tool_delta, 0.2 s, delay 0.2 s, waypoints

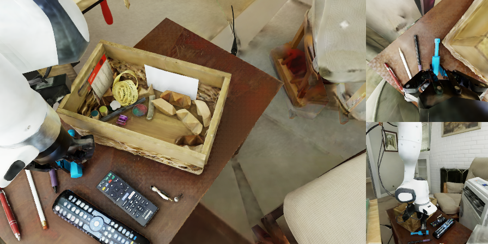R -235 527 166, 0 100 0, 95 0 31, 24. Camera 545, -1 89 45, 100 1 0

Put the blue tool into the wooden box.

R508471441500500500477
